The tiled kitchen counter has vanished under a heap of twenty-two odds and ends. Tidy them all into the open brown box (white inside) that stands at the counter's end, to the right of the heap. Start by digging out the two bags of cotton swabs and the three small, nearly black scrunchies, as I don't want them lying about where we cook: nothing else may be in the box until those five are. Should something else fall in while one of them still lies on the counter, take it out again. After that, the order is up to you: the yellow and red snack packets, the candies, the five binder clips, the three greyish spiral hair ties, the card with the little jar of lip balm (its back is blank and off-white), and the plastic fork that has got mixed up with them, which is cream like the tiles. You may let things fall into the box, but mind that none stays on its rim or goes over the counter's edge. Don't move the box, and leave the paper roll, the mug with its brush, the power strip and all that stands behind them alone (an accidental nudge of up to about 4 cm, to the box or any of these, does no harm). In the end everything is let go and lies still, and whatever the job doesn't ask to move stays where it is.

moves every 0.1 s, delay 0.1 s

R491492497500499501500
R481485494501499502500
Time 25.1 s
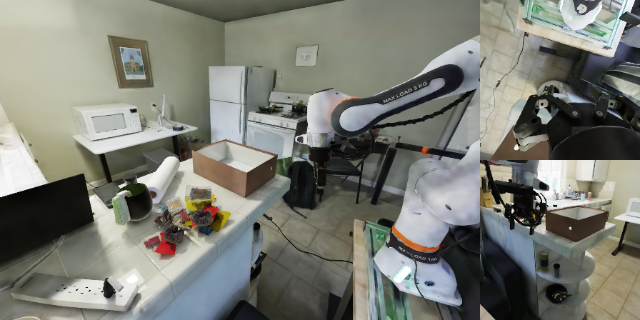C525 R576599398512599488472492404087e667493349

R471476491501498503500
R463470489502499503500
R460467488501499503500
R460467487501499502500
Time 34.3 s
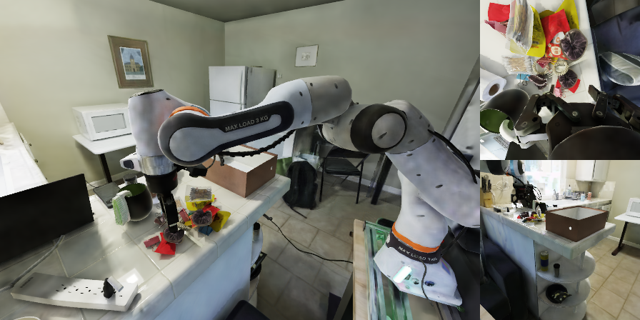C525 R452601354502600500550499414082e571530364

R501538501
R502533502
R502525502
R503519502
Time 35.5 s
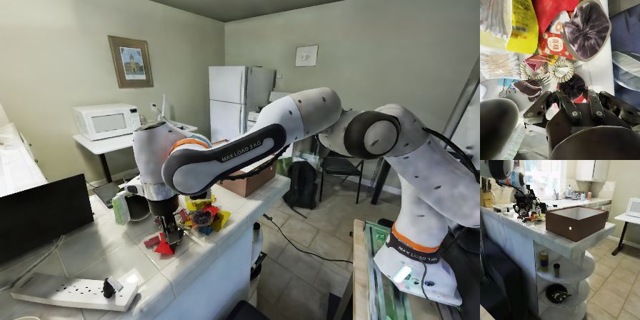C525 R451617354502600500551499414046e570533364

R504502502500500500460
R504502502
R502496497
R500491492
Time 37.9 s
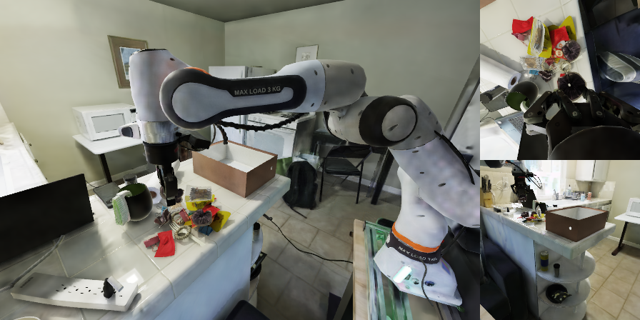C525 R453581356498600501551502414046e574525363

R498502500
hold
hold
R501498501
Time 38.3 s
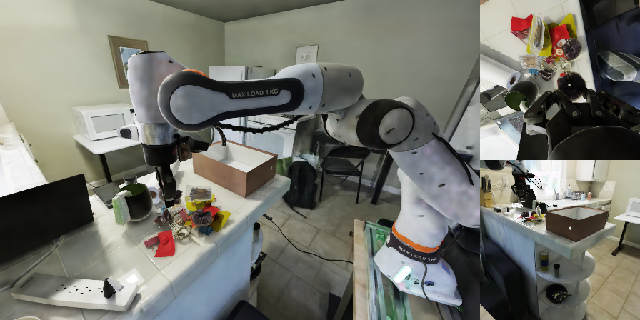C525 R452582356498600501551501414046e573527363

R501498501
R502499500
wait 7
R508499511
R515497522
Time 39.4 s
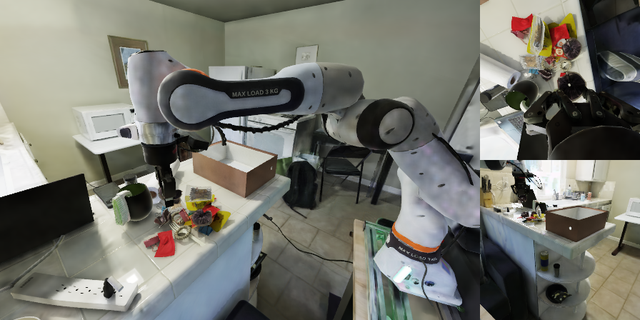C525 R452581356498600501551502414046e573527363

R522496533
R526494541500501501490
R529494543
R531495541499502501490
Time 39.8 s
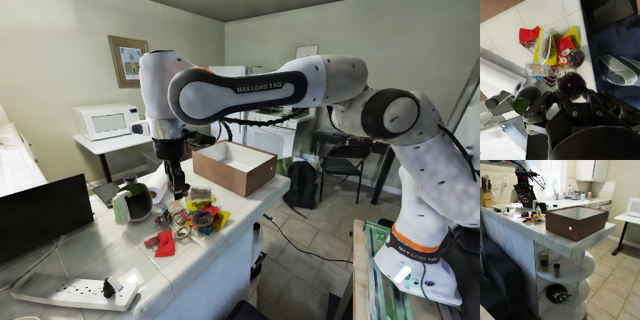C525 R456581363499600502551502414045e577522366

R531496540
R531497538
R530497538499502501490
R530497538
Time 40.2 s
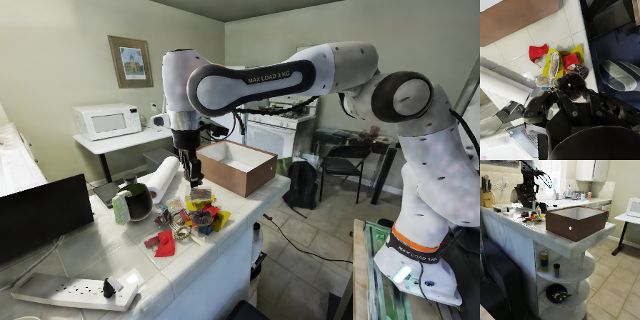C525 R466579377501600502549501413045e586512370

R529496539
R527496539499502503490
R527496539499502503490
R527495538499502503490
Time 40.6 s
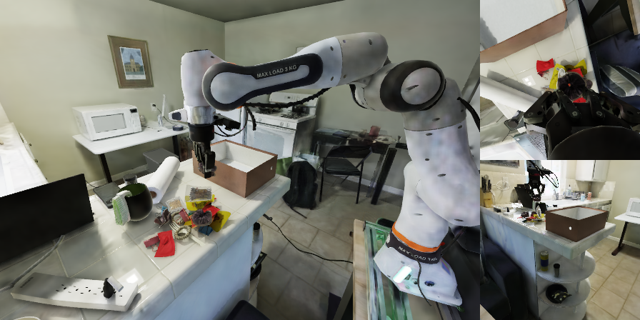C525 R474578390502600501547500412045e593507373

R526496538499502503490
R526496538499502503490
R525497538499501503490
R524498538499501503490
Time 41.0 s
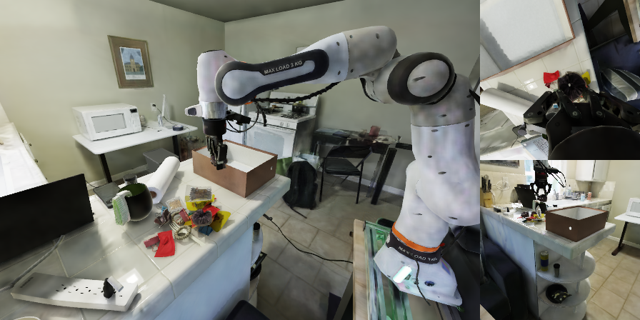C525 R483577402503600501546500411045e599503375

R524500538500501503490
R523501538500502503490
R523502537500502503490
R523502537499502503490
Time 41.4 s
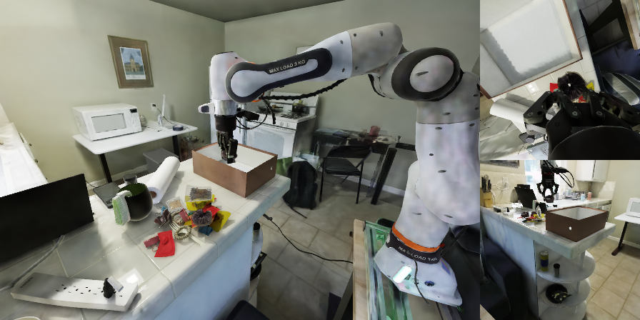C525 R491577414504600501544499410045e604500376

R522503538499501504490
R521503538499501504490
R521505538500501504490
R521506538500501504490
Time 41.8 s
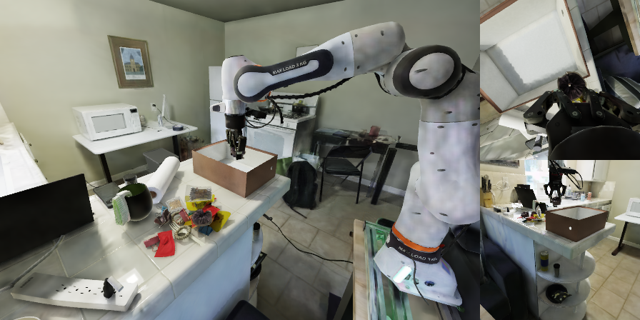C525 R499578426504600500543499410045e607498378

R518506533500501504525
R516505530500501504525
R508501519500500504525
R501497509500500504517
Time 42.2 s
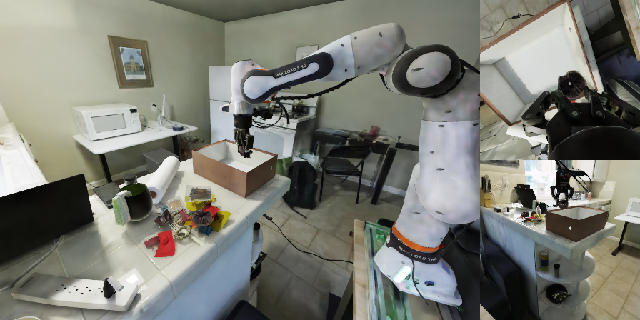C525 R507580436504600500541498409057e610498380

R490496494500500504509
R481496484500501504500
R472498474501501503500
R465498467501503503500
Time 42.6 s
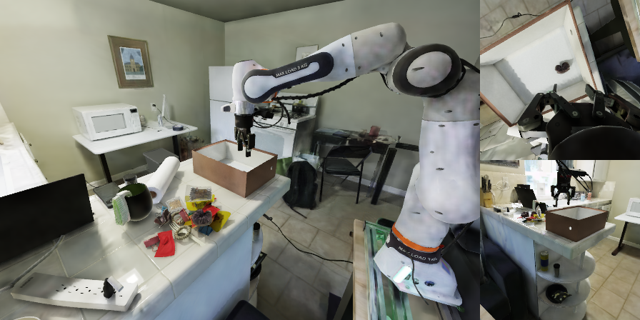C525 R506580435504600500542498409071e610497379

R460499465501504503517
R457499467501504503517
R456501470501505503513
R455502472501505502500
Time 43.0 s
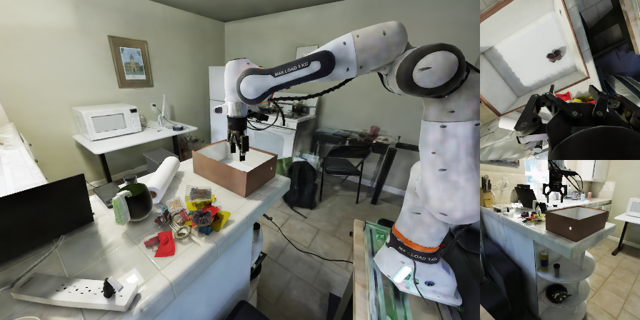C525 R499580423503600499541498409086e608498377

R455504473501505502500
R454504472501505501500
R455504472502505501500
R455504471502506500500
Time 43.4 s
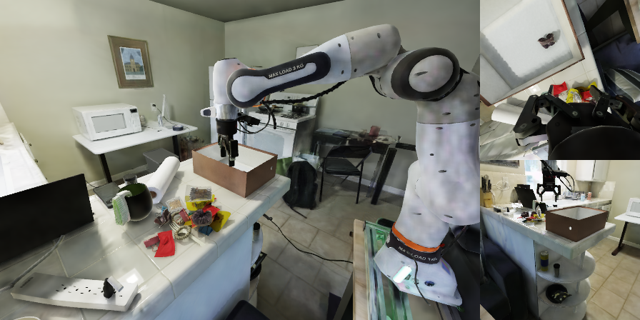C525 R489581412501600499539499408087e603500376

R457504471501506500500
R458504472501505500500
R466503482501504500500
R469503486501504500500
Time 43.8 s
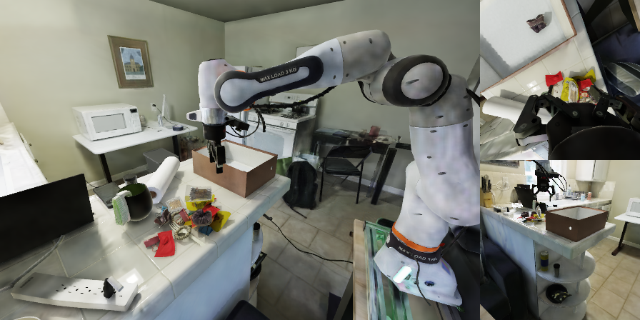C525 R479582402501600500536499407087e596504375

R472503488501504500500
R473503488501504500500
R475503489501504500500
R479502493501503500500
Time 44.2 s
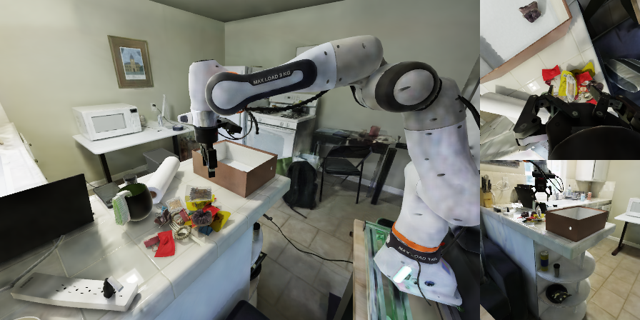C525 R474583397501600499534499406087e592507375

R481502495501503500500
R483501496501503500500
R483501496501503500500
R483501495501503500500
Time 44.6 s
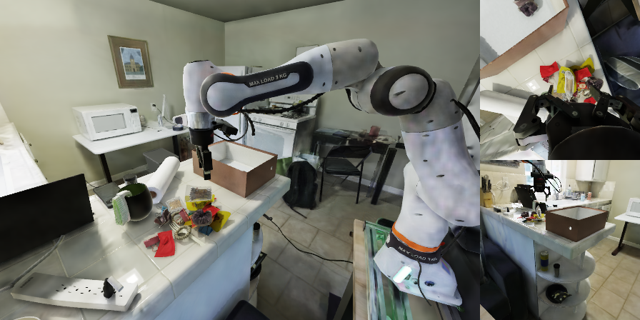C525 R471583394502600499534499406087e589510374

R483502495501503500500
R483502495
R485502497
R487502499
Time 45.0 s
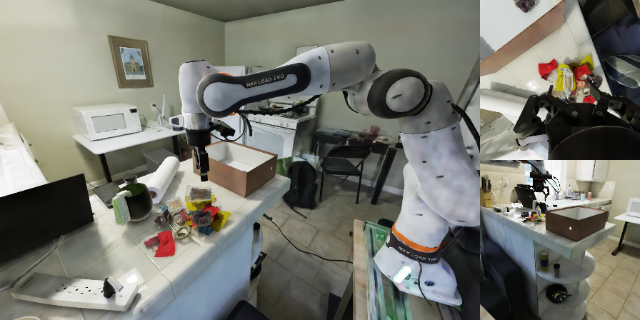C525 R469583392502600499533499406087e588511374

R489501501
R490501502
R491500502
R491500502
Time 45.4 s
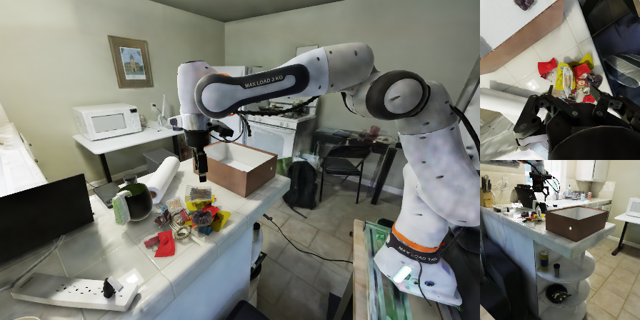C525 R468584392502600499533499406087e587512374

R492500501
R493501501
R496500500
R498500500
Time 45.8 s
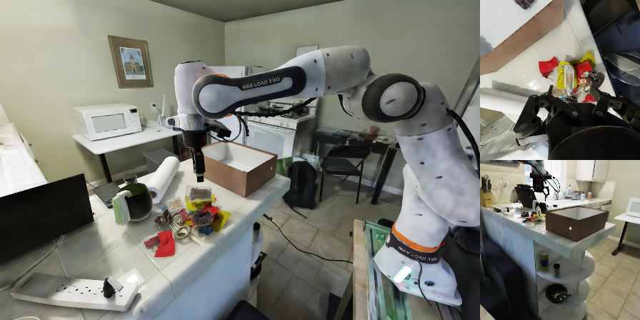C525 R467584392502600500531500405087e585514374

hold
hold
R502499499
hold
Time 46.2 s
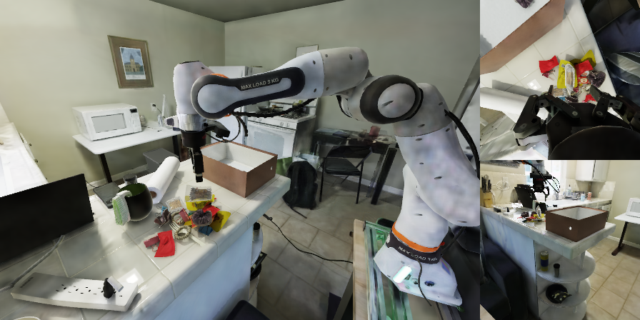C525 R466584392502600500531500405087e584514375

hold
hold
hold
R502500500
R502500500
R502500500
R502500500
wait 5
R504511499500498500478
R505523498500496500478
R504535498501495501481
R502542499501494502491
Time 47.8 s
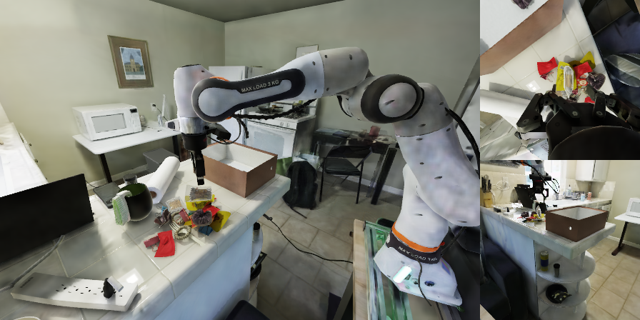C525 R467587391503600500532499405070e585514374

R500541500500494502500
R499537501500496503500
R497528502500497503500
R495522504500497503500
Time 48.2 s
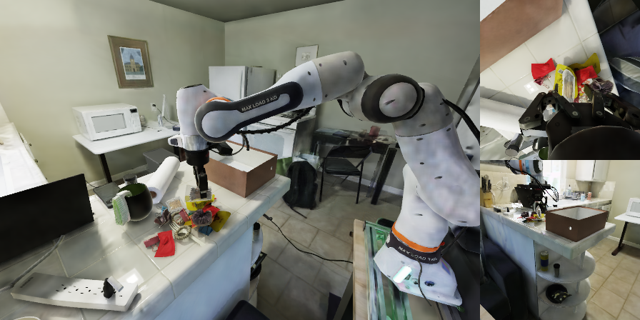C525 R469599390504600501535499406065e585514374

R494514505500498503460
R493509505500498503460
R492505505500498503460
R492504505500498503460
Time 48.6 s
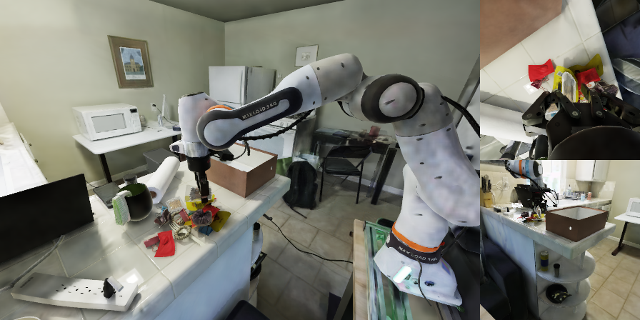C525 R470603390504600501535499406047e585514374

R491503505500498503460
R492503504499498503468
R493503504499499503476
R495503503499499502476
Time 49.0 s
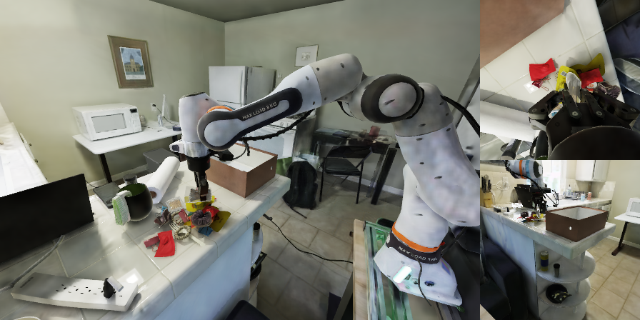C525 R469604391503600501536500407024e585514375

R496503501499500501476
R498502499
R498494498
R498486498
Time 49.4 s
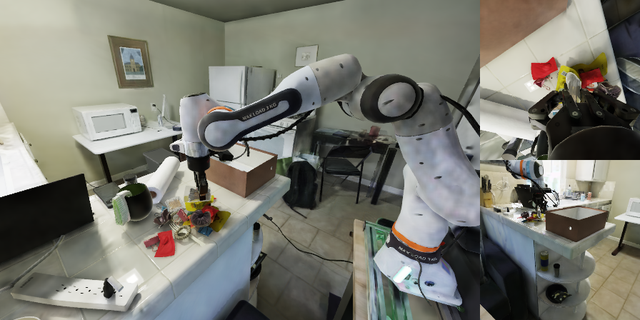C525 R468604392501600501537501407024e585514375

R498470499
R499455500
R504440504
R508431507
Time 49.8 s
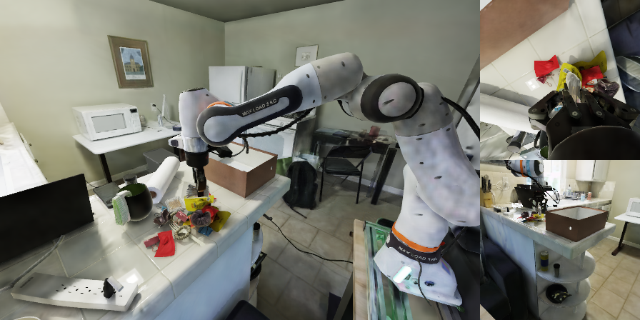C525 R466599392500600502537502407024e585513375

R511436509
R511446510
R510465505
R508480501498500497490
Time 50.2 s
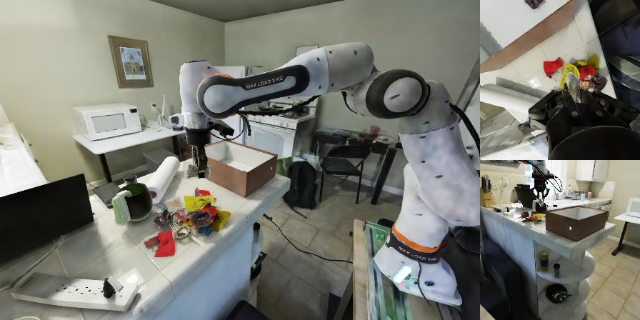C525 R468582396499600502536502407024e588511375

R507490497499500497490
R506493496499500497490
R506493496499500497490
R506493496499500497490
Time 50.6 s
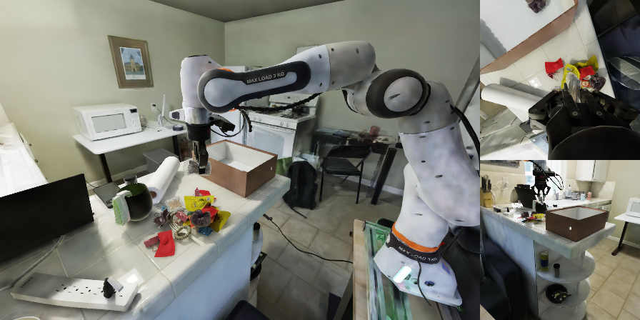C525 R468580397499600502537502407024e588511375

R504494496
R501495496
R500497497
R499500498
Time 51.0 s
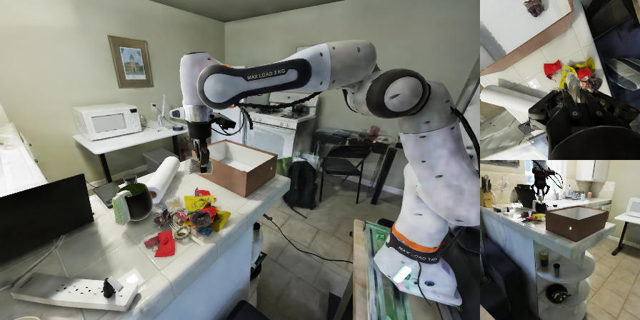C525 R470578396501600501537500407024e588511375

hold
R499502501
R499502501
R499502501
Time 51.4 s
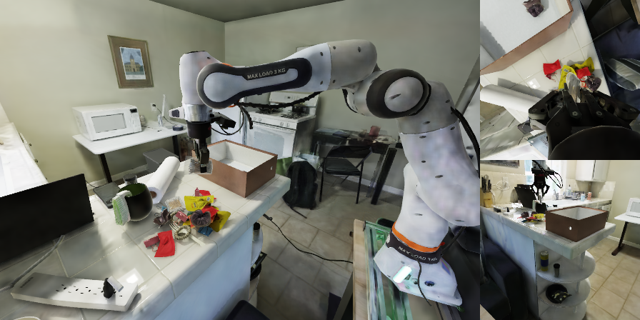C525 R470578396502600501537500407024e588511375

R499501501
hold
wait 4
R506497511
R513495521
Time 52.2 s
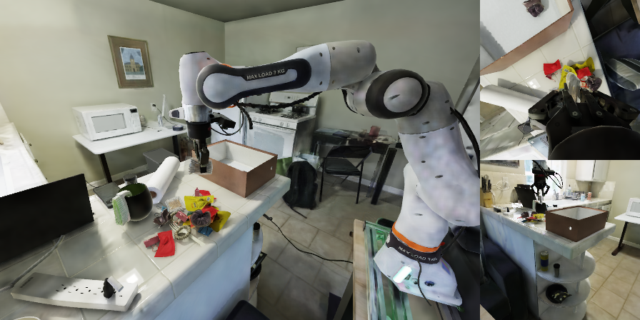C525 R470578396502600501537500407024e588511375

R521492532
R528489538
R526489528
R531491527
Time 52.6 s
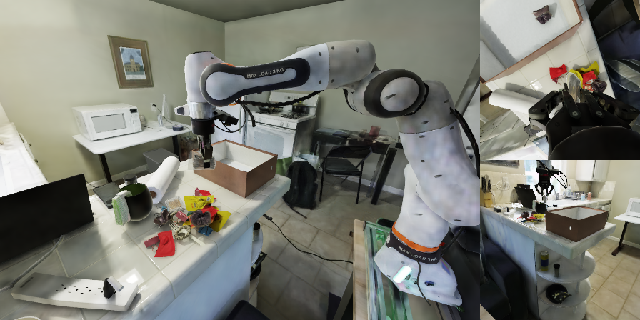C525 R471577404501600501536501407024e589511377

R534493527
R530496519
R532497524
R534498527499499500490
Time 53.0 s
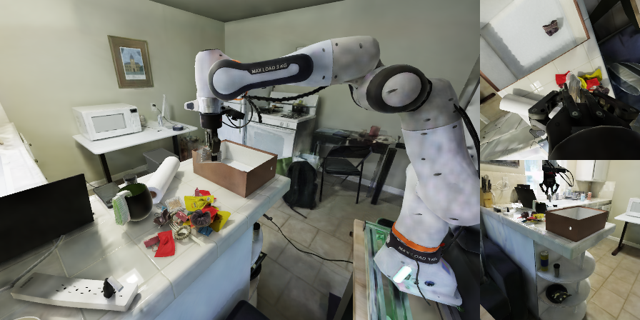C525 R478575414502600501535500407024e593508379

R529499521
R531500525
R532502528500500502490
R526502520
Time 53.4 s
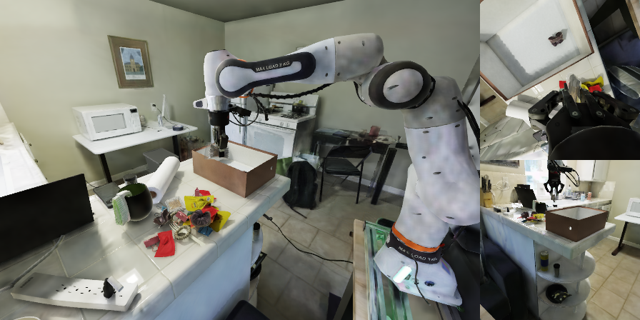C525 R484574422503600500535499406024e596506381

R528503524
R530503527
R525503520
R528504524
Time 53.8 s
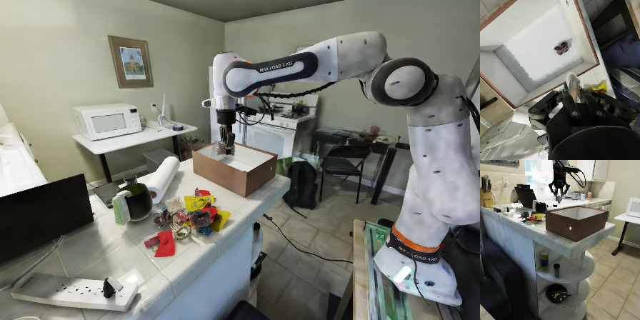C525 R490575430503600500534499406024e599504382

R529506526
R524505519
R527507523
R528508526
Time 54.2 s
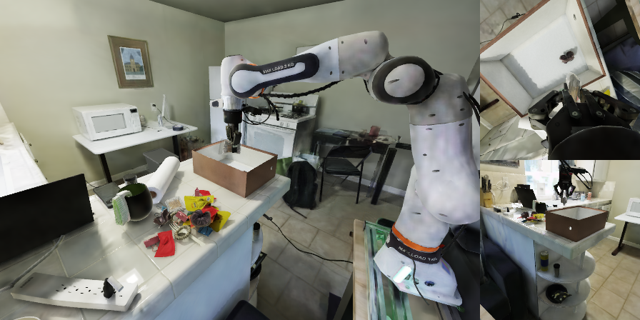C525 R496577439503600500534499406024e602503383

R524507519
R523507518501499502540
R522507517501499502540
R518503511501499502540
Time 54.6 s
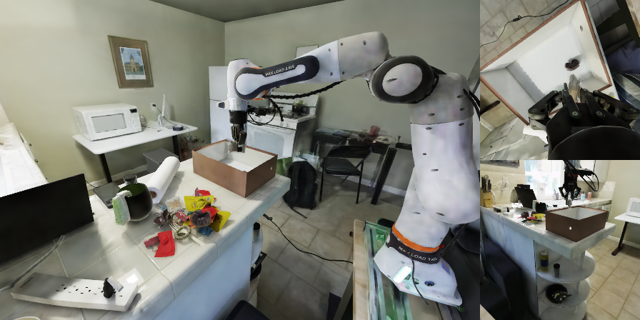C525 R501579446503600500534499406029e603503385

R514500505501499502532
R511497500501499502522
R508496497501499502513
R504498486500499502505
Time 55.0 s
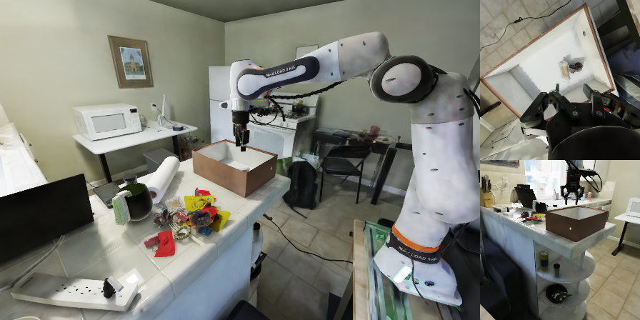C525 R503579449503600500534499406063e604502385

R501499477
R496501464
R493502455
R492502450
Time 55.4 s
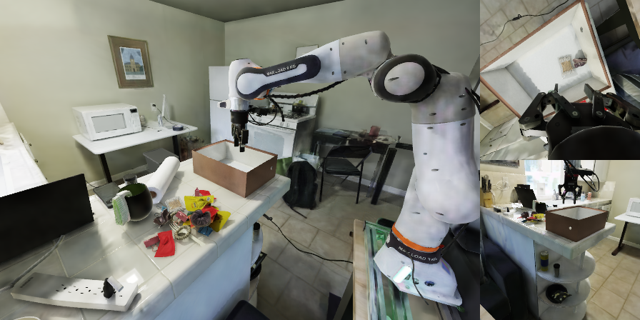C525 R501578444502600499535498406066e604502384

R492502449
R493502451502501501517
R493502454502502502517
R493503455503502502513
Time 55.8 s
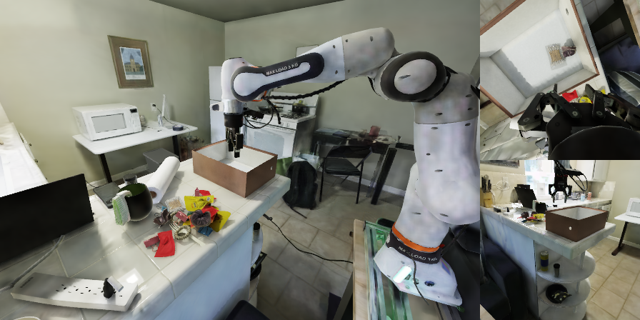C525 R495579429502600498536497407074e604501380

R493503456503502502500
R493504456503502501500
R493504457503501501500
R493505458503501501500
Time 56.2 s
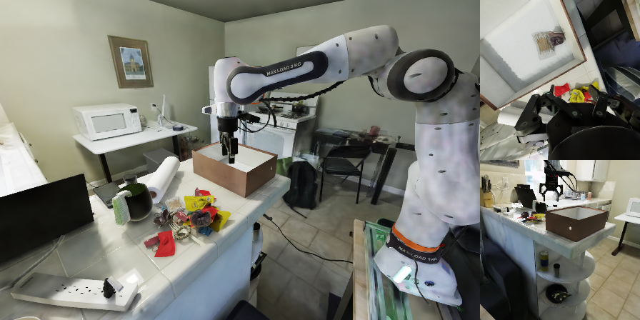C525 R490579415502600497535497406082e603501377

R493506459504501501500
R492508460504502501500
R490509460504502501500
R489510460504501501500
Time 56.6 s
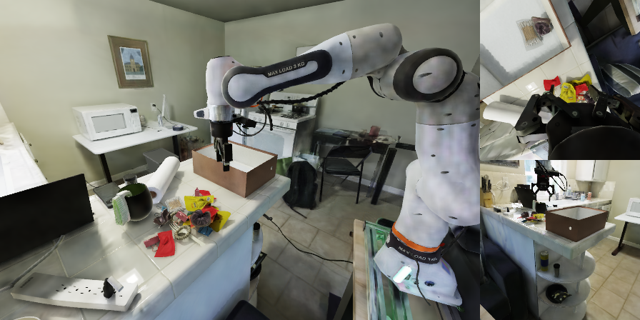C525 R486580401502600497535497406082e602501374

R488512461503501501500
R486513462503501501500
R485513462503501502500
R483512462503501502500
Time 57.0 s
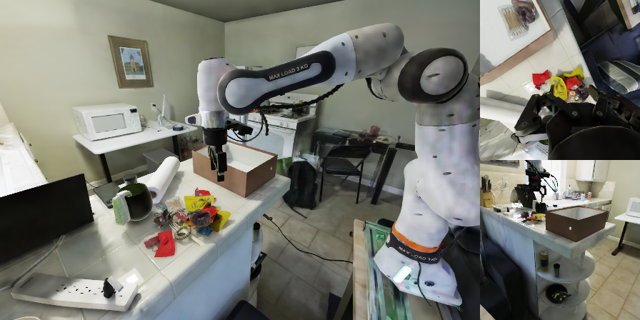C525 R483582388503600497534497406082e600501371

R482511463503501502500
R485508475503502502500
R486507479503502502500
R486506483503501502500
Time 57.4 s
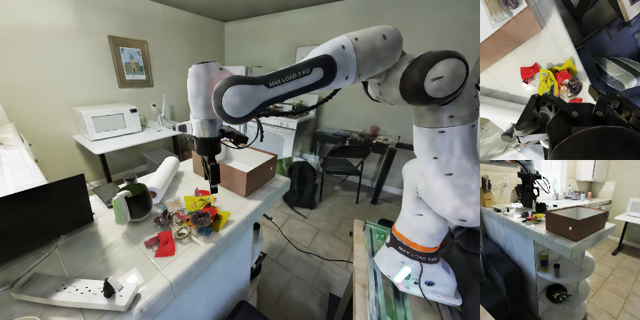C525 R479585376502600498534497406082e597503369

R487506484503501502500
R488505484503501501500
R490504490503501501500
R491504492503501501500
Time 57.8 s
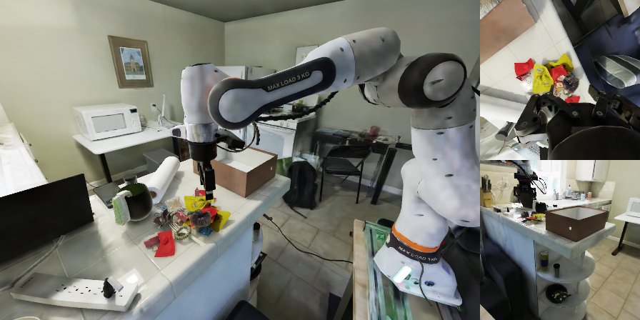C525 R476586371502600498534497406082e595504368

R493503494503501501500
R494503494
R495503493
R495503493
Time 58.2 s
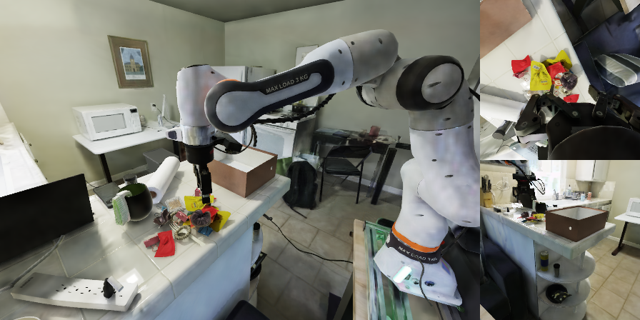C525 R474587368502600498533498406082e593505367

R495503492
R496502495
R497502497
R498501500
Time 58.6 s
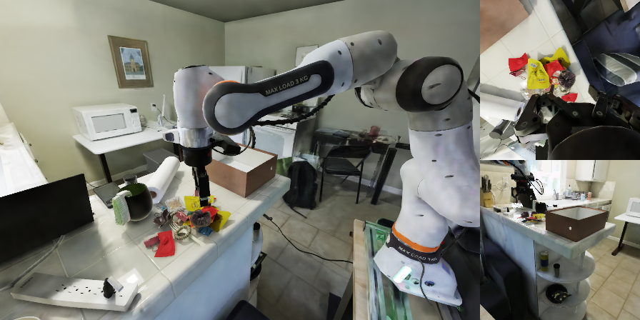C525 R473587366502600499533498406082e592506367

R498501501
R498501502
R499501502
hold
